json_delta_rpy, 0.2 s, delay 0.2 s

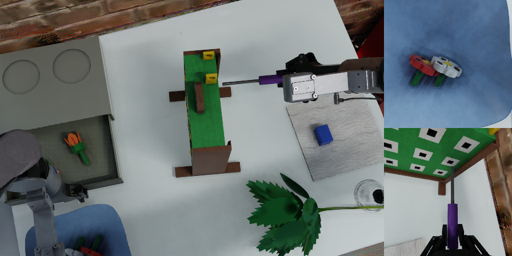R 453 -256 131, 45 48 -75, 89 -16 42, 17. L 360 217 26, -7 1 -100, 7 100 1, 53. Camera 157 14 980, 28 -8 -96, -28 -96 0

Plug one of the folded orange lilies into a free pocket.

{"right": {"grip": 0.00}, "left": {"position": {"x": 8.8, "y": -7.5, "z": 27.7}, "rotation": {"roll": -0.1, "pitch": -0.4, "yaw": 1.5}}}
